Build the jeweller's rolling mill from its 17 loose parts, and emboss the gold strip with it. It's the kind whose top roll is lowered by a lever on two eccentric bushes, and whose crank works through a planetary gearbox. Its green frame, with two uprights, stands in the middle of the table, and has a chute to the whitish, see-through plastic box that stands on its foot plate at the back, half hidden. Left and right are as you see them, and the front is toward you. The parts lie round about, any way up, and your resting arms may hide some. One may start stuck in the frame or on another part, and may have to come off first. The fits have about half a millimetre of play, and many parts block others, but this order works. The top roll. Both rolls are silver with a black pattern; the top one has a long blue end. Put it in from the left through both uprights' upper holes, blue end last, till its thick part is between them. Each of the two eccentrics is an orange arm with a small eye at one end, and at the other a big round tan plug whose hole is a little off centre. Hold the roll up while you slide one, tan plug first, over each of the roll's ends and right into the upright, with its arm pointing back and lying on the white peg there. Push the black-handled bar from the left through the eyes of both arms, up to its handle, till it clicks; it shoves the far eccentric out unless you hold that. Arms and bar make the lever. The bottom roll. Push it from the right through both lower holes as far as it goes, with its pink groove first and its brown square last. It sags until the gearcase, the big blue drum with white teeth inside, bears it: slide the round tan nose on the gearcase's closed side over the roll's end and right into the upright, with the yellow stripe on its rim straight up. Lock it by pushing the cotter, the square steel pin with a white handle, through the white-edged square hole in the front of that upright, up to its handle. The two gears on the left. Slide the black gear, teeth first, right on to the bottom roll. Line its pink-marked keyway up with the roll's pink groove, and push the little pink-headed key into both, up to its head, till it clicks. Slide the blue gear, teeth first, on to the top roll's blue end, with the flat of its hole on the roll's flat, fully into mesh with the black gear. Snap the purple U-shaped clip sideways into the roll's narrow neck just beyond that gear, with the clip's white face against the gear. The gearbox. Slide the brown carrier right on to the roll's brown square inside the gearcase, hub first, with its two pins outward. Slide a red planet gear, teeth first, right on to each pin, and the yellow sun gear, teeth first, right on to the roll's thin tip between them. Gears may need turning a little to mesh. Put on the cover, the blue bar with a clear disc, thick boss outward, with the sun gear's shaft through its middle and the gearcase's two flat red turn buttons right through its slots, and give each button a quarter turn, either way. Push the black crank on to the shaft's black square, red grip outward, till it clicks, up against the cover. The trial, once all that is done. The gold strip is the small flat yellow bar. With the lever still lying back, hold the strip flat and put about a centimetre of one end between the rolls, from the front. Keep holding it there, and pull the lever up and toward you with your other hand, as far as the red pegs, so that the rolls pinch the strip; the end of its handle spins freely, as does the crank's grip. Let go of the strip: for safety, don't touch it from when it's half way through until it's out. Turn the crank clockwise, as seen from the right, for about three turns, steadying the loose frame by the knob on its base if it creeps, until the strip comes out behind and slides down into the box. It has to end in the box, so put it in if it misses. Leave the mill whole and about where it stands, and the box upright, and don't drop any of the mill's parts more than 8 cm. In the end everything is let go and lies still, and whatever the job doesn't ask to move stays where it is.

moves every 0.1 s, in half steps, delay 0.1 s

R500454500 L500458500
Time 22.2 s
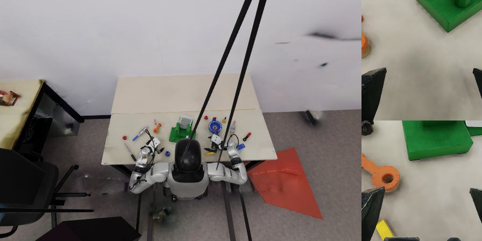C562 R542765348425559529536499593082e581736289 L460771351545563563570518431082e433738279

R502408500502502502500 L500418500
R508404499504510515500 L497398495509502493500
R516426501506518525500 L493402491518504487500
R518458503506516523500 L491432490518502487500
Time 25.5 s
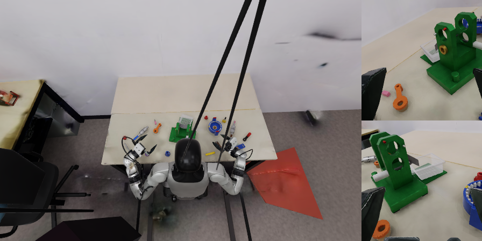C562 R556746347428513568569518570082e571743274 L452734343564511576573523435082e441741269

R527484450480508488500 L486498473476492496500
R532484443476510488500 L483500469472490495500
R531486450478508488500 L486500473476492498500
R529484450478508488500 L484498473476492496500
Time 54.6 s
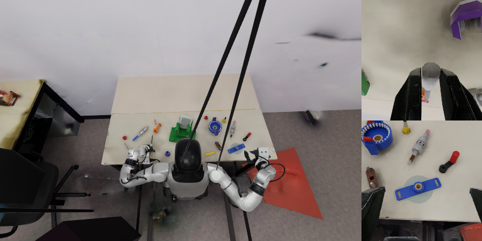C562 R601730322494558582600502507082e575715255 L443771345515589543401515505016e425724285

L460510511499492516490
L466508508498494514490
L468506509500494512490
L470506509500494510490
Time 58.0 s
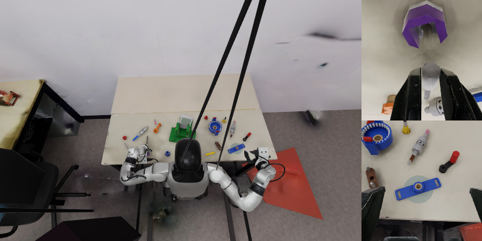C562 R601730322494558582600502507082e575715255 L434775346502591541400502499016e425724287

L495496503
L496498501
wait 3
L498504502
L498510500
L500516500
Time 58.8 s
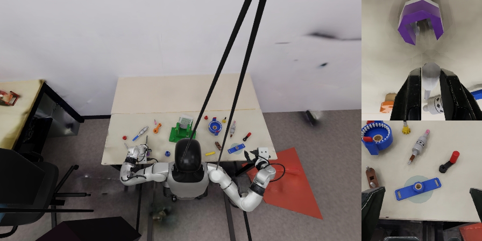C562 R601730322494558582600502507082e575715255 L433775347501591542400501499016e425724287

L502520498
L502520498500500498490
L503520496
L502514498
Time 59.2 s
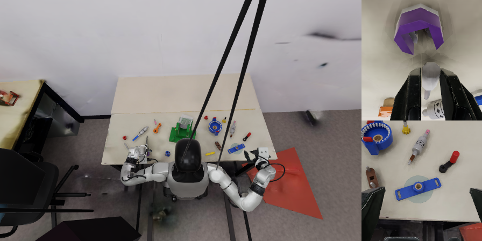C562 R601730322494558582600502507082e575715255 L433778347501591543400501499016e425725287

L501510496
L501506496
L503504496
L503504496
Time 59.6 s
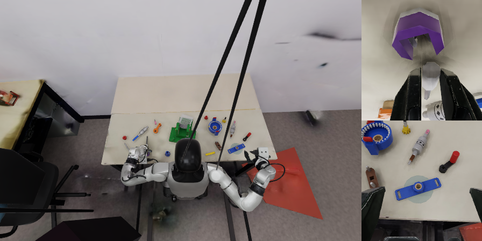C562 R601730322494558582600502507082e575715255 L433778347501590543400501499016e426726287

L503504496
L503504496
L503504496
L503504496
L503504496
L503504496
L503504496
L503504496
L503504496
L501504496
L501504496
L501502496
L501502496
L501502496
L501502496
L501504496
L501502496
L501502496
L501502496
L501502496
L501504496500502500526
L499502496500502500526
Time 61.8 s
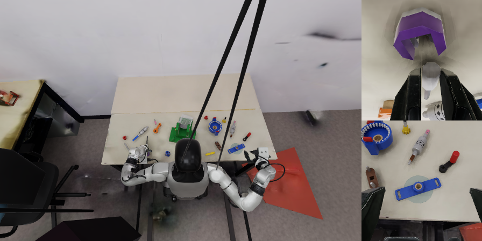C562 R601730322494558582600502507082e575715255 L434779347501590543400502499020e426726287

L500500498500502500520
L502498502
L499496504
L499496504
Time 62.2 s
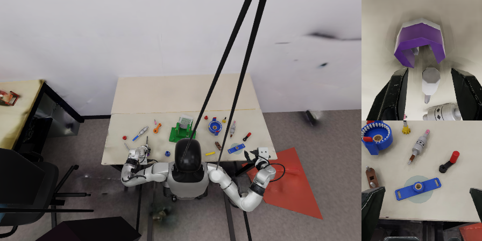C562 R601730322494558582600502507082e575715255 L434779346502591542400502499040e426726286

L501496504
L501480496
L500466488
L501452482
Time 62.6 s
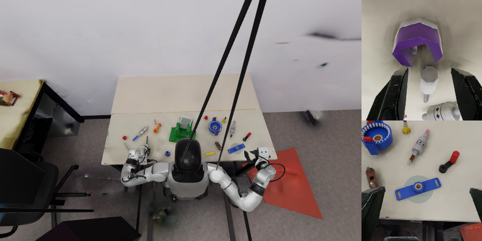C562 R601730322494558582600502507082e575715255 L433779345501591542400502499040e426725285

L504448487
L504458499500492488500
L504468511498480473500
L499480516496472465500
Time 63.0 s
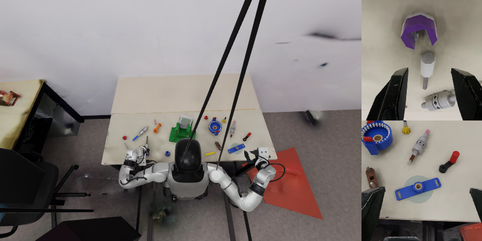C562 R601730322494558582600502507082e575715255 L433771343504591541400507495040e425721283

L497482516496470463500
L497484518496470463500
L499484518496468463500
L499484520496468463487
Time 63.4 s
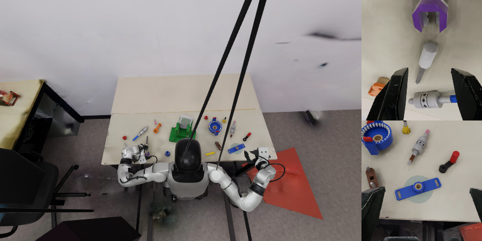C562 R601730322494558582600502507082e575715255 L432770345516590540407527476040e424720286

L498486522496468463488
L496486524496466465493
L496488526494466464500
L493488527494464466500
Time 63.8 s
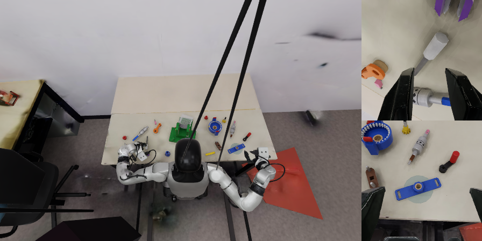C562 R601730322494558582600502507082e575715255 L432768348526587541420544458028e424718289

L493488531493462468500
L491492529491462470500
L489492531493460470500
L483494528491460472500
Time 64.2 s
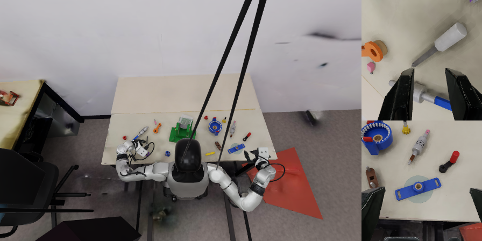C562 R601730322494558582600502507082e575715255 L431768352531585543438552442028e424717292

L480494525492458474500
L476496524492458476500
L474494524492456478500
L474494524492456476500
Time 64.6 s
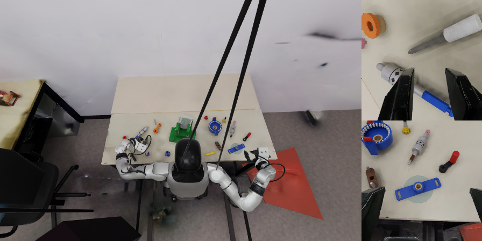C562 R601730322494558582600502507082e575715255 L426768357531583546464555425028e424718295

L472496520492456478500
L468496519494456479500
L469496517493456481500
L469496517493454481500
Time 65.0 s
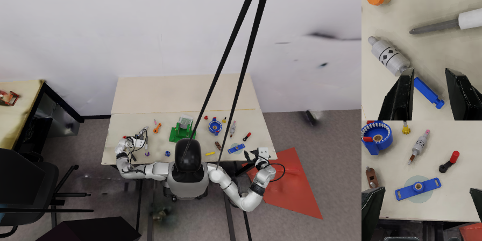C562 R601730322494558582600502507082e575715255 L422769358528583548488553416028e424720296

L469496517491456480500
L473496518491456480500
L475496516492456478500
L478498512490456478500
